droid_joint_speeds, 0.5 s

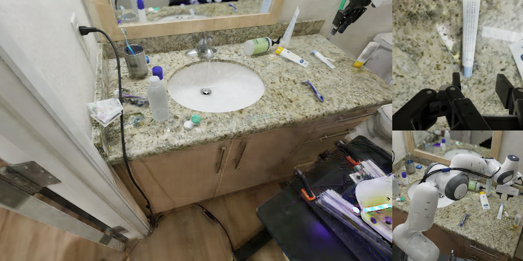R joints -27 25 -12 -98 11 128 -38, 548 -413 136, 10 -2 -99, 14 99 -1, 44. Camera 144 570 509, 51 -34 -79, -52 -86 3

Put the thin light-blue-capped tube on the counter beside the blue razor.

[0.00, 0.03, 0.00, -0.01, 0.01, 0.04, -0.02, 0.50]
